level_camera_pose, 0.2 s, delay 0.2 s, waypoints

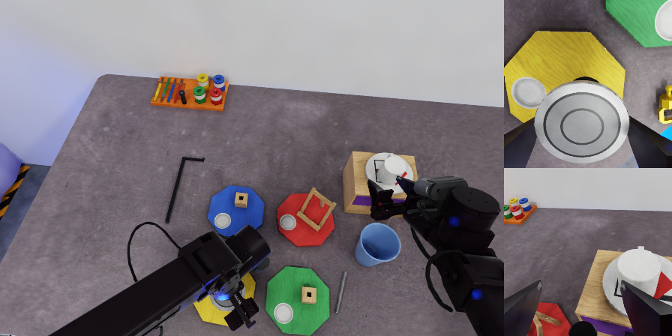R 267 581 308, -30 42 86, 95 21 22, 70. L -59 698 118, 0 100 1, 58 0 -81, 74. Camera 782, -1 86 51, 100 1 0
R567645327470542586595521522070 L485674280500600501558500419074

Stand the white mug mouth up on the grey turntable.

R580650331487550586599500515070 L485675279499600499558500418064
